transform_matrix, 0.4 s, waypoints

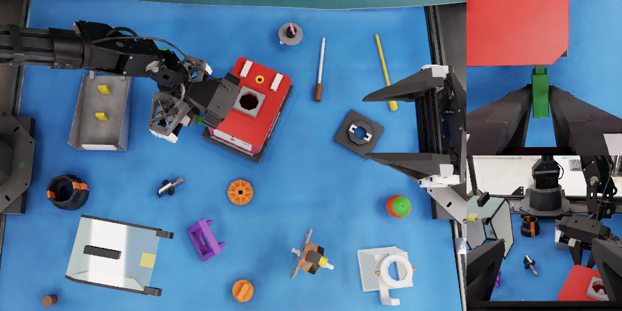R 2 -181 292, 1 100 -1, 100 -1 3, 68. L 93 72 41, -11 -23 -97, -91 41 1, 11. Camera -153 3 790, 22 -1 -97, 1 -100 1
right matrix: -0.026 1.000 0.007 0.002 0.015 -0.007 1.000 -0.181 1.000 0.026 -0.015 0.292; gripper: 0.068
left matrix: -0.391 -0.914 -0.111 0.093 -0.884 0.406 -0.231 0.072 0.256 0.008 -0.967 0.041; gripper: 0.011

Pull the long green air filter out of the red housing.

right matrix: -0.025 1.000 0.007 0.002 0.013 -0.007 1.000 -0.181 1.000 0.025 -0.013 0.293
left matrix: -0.392 -0.913 -0.111 0.095 -0.883 0.407 -0.233 0.075 0.258 0.007 -0.966 0.042; gripper: 0.000
